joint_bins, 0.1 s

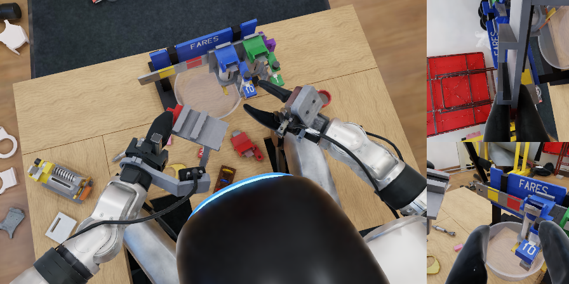R joints -4 -42 9 -23 37 3 12, 281 -119 389, 81 56 -18, 57 -82 3, 42. L joints -61 82 -70 -34 19 18 3, 298 43 408, 69 -66 -30, -21 22 -95, 4. Camera 118 34 942, 21 -9 -97, -38 -92 0

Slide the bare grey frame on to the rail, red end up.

131 134 135 129 124 122 130 126 128 128 129 128 129 129 129 0
